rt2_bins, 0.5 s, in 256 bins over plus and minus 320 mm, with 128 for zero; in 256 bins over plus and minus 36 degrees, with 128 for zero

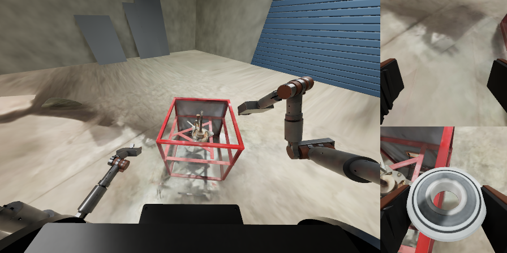R 701 -338 617, 59 6 -80, 10 -100 0, 52. L 668 468 264, 75 3 -66, 2 -100 -3, 72. Base. Camera 154 0 1030, 71 1 -70, 1 -100 0

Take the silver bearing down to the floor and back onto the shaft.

0 143 181 132 132 86 162 217 128 128 128 128 128 128 0 128 128 128
